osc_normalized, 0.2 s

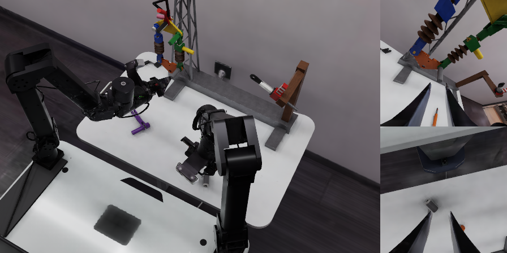R 194 -113 68, -13 14 -98, 21 97 11, 33. L 346 93 211, 95 -25 -17, -5 -70 71, 28. Camera -399 -397 1233, 51 27 -82, 48 -88 0

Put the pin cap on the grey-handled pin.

[0.014, -0.032, 0.001, -0.024, -0.071, 0.216, 0.23, 0.000, 0.000, 0.000, 0.000, 0.000, 0.000, 0.36]
